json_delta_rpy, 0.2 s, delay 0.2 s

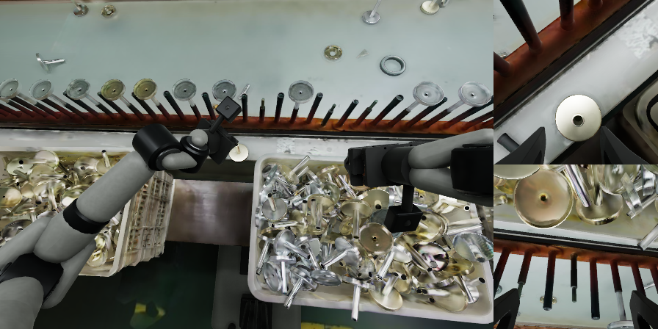R 435 -217 237, 36 5 -93, -15 99 0, 79. L 522 88 135, 46 -35 -82, -63 -77 -2, 37. Base. Camera 290 -8 651, 30 8 -95, 7 -100 -7

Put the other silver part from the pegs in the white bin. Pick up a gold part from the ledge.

{"right": {"position": {"x": 26.3, "y": 18.4, "z": 5.0}, "rotation": {"roll": 0.5, "pitch": -2.0, "yaw": 0.6}, "grip": 0.89}, "left": {"position": {"x": 4.0, "y": 1.7, "z": -5.0}, "rotation": {"roll": 0.2, "pitch": -0.3, "yaw": 0.1}}}
